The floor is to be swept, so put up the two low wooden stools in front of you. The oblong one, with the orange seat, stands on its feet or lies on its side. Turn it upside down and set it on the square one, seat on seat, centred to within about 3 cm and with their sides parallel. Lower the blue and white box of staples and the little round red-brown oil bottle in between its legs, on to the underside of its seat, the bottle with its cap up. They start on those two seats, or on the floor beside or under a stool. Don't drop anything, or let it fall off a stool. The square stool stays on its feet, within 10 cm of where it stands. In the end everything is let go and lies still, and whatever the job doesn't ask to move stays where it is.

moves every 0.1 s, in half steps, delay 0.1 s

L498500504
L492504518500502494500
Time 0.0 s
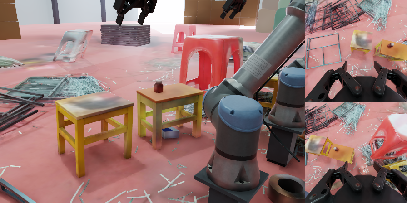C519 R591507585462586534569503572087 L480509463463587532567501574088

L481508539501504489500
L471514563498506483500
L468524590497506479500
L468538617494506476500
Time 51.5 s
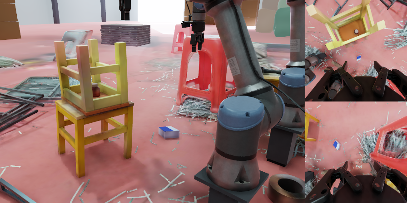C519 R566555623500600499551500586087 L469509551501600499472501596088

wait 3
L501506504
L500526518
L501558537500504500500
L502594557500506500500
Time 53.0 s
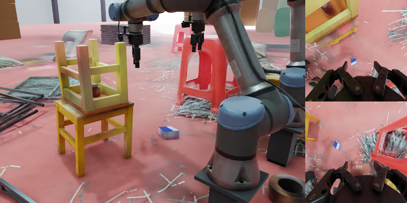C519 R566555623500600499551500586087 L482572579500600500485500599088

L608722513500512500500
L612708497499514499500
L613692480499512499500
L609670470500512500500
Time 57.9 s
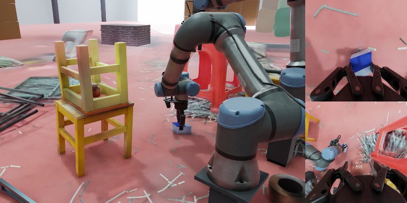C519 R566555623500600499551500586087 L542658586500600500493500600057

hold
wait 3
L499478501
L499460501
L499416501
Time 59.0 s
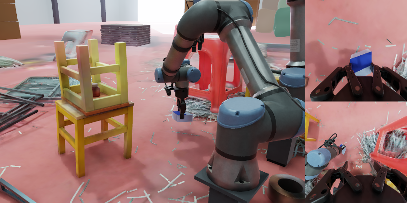C519 R566555623500600499551500586087 L542637586500600499493501600057

L500370503
L498368504
L498368504
L498368504
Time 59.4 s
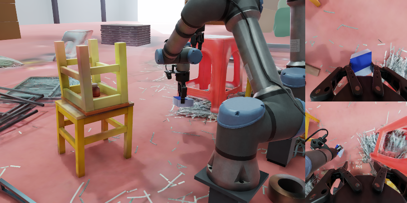C519 R566555623500600499551500586087 L542614586501600499493501600057

L498368504
L490368498500496500490
L482370492
L460378479500488500490
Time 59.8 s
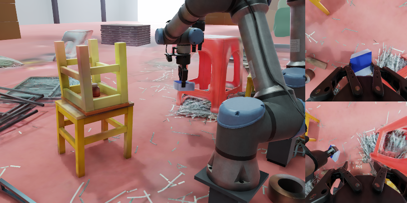C519 R566555623500600499551500586087 L541588585501600499492502600057

L448384471501484501490
L429398459500478500490
L422408454500478500490
L411418448500474500490
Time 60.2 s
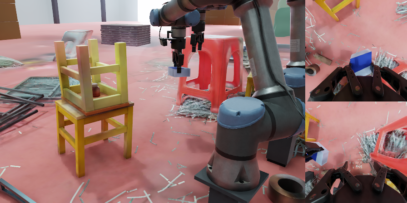C519 R566555623500600499551500586087 L532571579501600498482502598057

L412418447500474500490
L411418445500474500490
L412418447500474500490
L411420448500474500490
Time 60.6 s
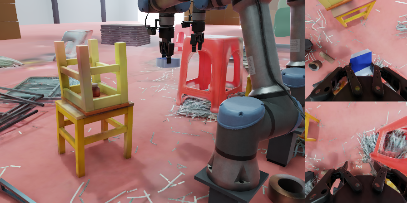C519 R566555623500600499551500586087 L516557569501600498467503594057

L411420448500472500490
L410420447500474500490
L411420445500474500490
L411420445499474499490
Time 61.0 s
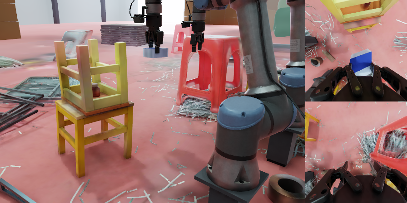C519 R566555623500600499551500586087 L500543559502600497452503588057

L411420445499472499490
L443448465500482500490
L474478486501492501490
hold
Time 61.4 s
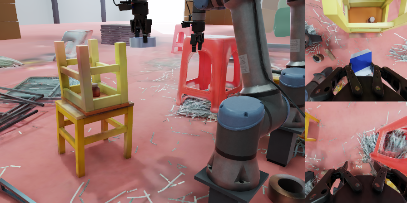C519 R566555623500600499551500586087 L487532551503600497440504580057

hold
hold
hold
L465500488
L383506449
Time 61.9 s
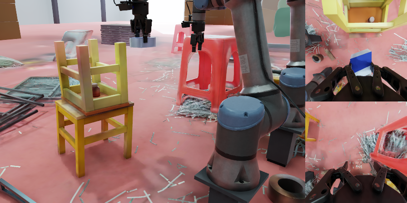C519 R566555623500600499551500586087 L487532551502600497440504580057

L283512391
L226520339
L316514383
L348514386
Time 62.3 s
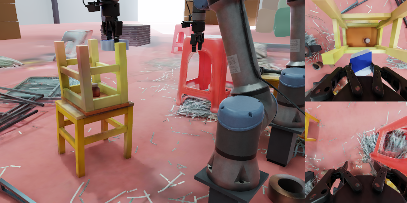C519 R566555623500600499551500586087 L447534528502600497440503580057

L399510416
L411508427
L477502480
hold
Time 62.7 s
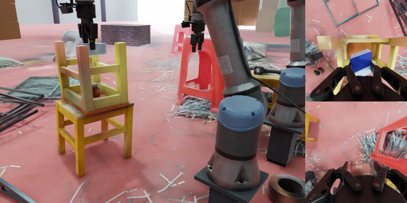C519 R566555623500600499551500586087 L435535518502600497440503580057

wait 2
L497512500
L499526499
L500536500
L501536499
L500532500
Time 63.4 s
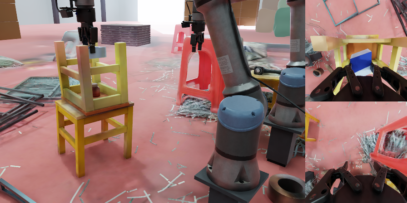C519 R566555623500600499551500586087 L434540518502600497440503580057

L501532499
L501532499
L501532499
L500524497
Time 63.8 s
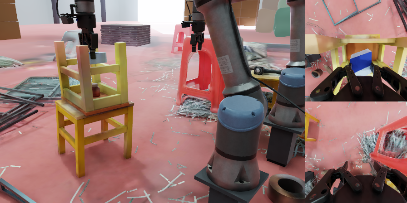C519 R566555623500600499551500586087 L434546517502600497440504580057

L500524497
L500526497
L501532499
L501532499
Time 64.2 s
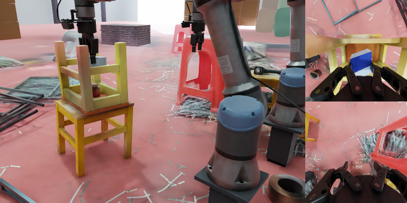C519 R566555623500600499551500586087 L434551517502600497440503580057

L501534499
L501536499
L500536497
L500538497
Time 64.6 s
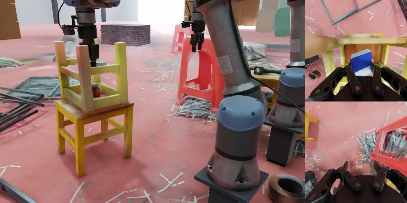C519 R566555623500600499551500586087 L435556517502600498440503580057

L499526499
L500528500
L500530500
L501538499
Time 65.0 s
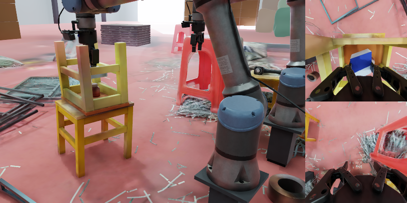C519 R566555623500600499551500586087 L434560517502600498440503580057

L501536499
L501536499
L500536497
L500538497
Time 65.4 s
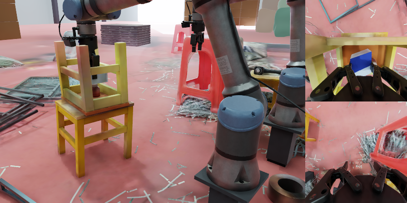C519 R566555623500600499551500586087 L435567517502600498440503580057

L500536497
L501528499
L501526499
L501530499
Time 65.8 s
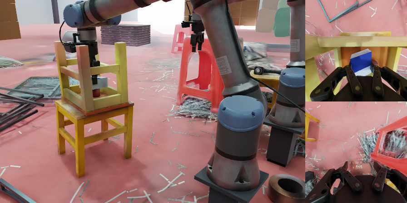C519 R566555623500600499551500586087 L435572517502600498440503580057

L501536499
L501538499
L501538499
L500536497
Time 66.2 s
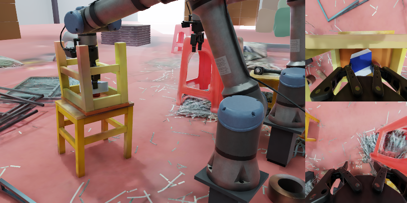C519 R566555623500600499551500586087 L435577516502600497440503580057

L500534497
L500532497
L501526499
L501518499
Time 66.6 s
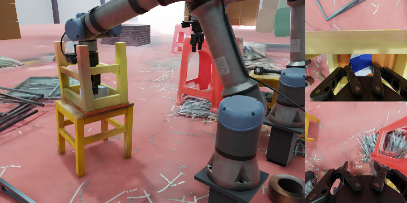C519 R566555623500600499552500586087 L435583516502600497440503580057

L501510499500500500518
L501506499500500500518
L500504500500500500518
L500502500500500500511
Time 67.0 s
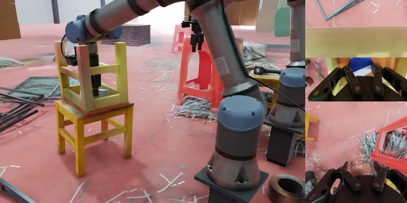C519 R566555623500600499552500586087 L435584516502600498440503580069

hold
hold
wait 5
L500482500
L500462500
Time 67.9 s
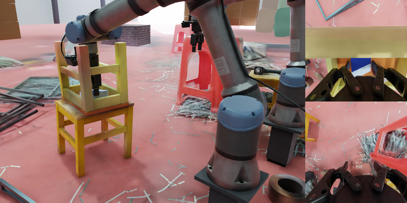C519 R566555623500600499552500586087 L435584516502600497440503580075

L499420501
L496394504
L496378504
L497380505
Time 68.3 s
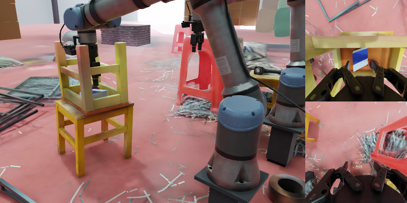C519 R566555623500600499552500586087 L434569516502600497440504580075

L498380504
L498380504
L498380504
L498380504
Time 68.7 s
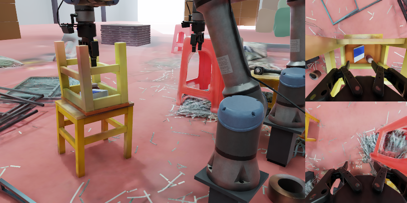C519 R566555623500600499552500586087 L434551517502600497440504580075

L498380504
L498382504
L498384504
L498384504
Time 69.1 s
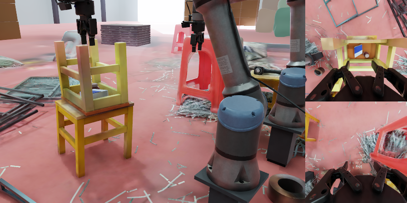C519 R566555623500600499552500586087 L434529517502600498440503580075

L500426503
L500468503
hold
hold
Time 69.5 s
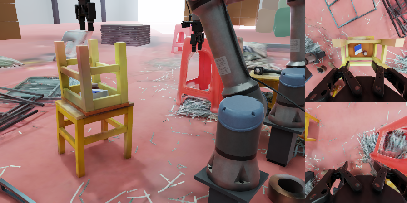C519 R566555623500600499552500586087 L433518518502600498440503580075

hold
hold
hold
hold
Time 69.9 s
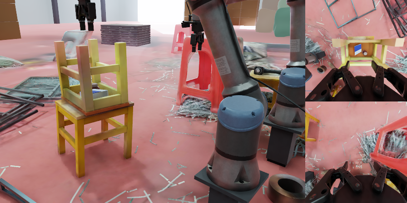C519 R566555623500600499552500586087 L433518518502600498440503580075

hold
hold
hold
hold
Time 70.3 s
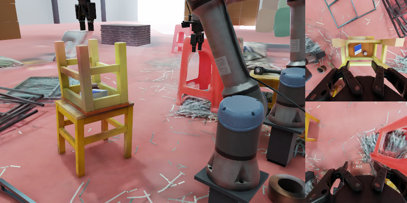C519 R566555623500600499552500586087 L433518518502600498440503580075

hold
hold
hold
hold
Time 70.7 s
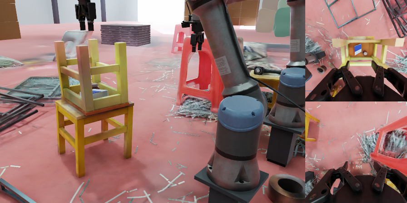C519 R566555623500600499552500586087 L433518518502600498440503580075

done
